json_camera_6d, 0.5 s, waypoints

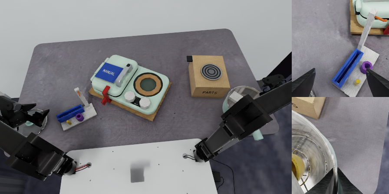R 510 11 767, 1 12 99, 96 -26 2, 4. L -454 51 745, 32 -32 89, 92 34 -20, 71. Camera 865, -1 -50 -87
{"right": {"position": [0.510, 0.011, 0.767], "rotation": [-0.265, -0.958, 0.114, 0.964, -0.264, 0.024], "gripper": 0.004}, "left": {"position": [-0.454, 0.051, 0.745], "rotation": [0.236, -0.883, -0.406, 0.918, 0.339, -0.205], "gripper": 0.071}}

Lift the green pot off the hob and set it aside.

{"right": {"position": [0.552, 0.044, 0.825], "rotation": [-0.178, -0.976, 0.129, 0.981, -0.166, 0.099], "gripper": 0.000}, "left": {"position": [-0.454, 0.051, 0.745], "rotation": [0.235, -0.883, -0.405, 0.919, 0.338, -0.204], "gripper": 0.072}}
